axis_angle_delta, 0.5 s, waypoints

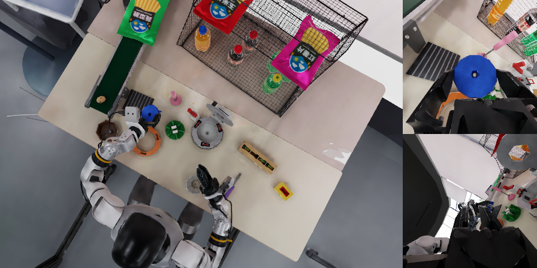R 245 -46 179, 53 80 30, 51 -1 -86, 19. L 336 216 94, 77 1 -64, 33 -87 38, 77. Camera 263 -42 1268, 8 4 -100, 47 -88 0

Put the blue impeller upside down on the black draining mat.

right position: 0.0 0.0 0.0; rotation: -0.75 0.45 0.49 0.1; gripper: 2.0
left position: 1.4 8.5 -3.8; rotation: 0.66 0.43 0.62 28.8; gripper: 3.6
